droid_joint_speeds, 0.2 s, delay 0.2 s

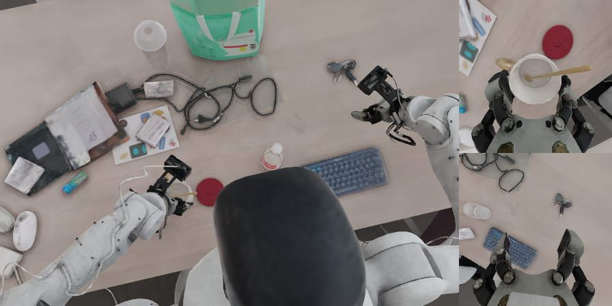R joints -101 -31 115 -109 -24 -25 63, 409 -408 208, 55 32 -77, 50 -87 0, 101. L joints 52 -30 -24 -124 36 11 -56, 305 156 96, 25 -30 -92, -75 -67 1, 88. Camera 101 50 1332, 23 -6 -97, -25 -97 0

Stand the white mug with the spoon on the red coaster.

[0.00, 0.00, 0.00, 0.00, 0.00, 0.00, 0.00, 0.16, -0.30, -0.42, 0.17, 0.33, 0.11, -1.05, -0.07, 0.46]
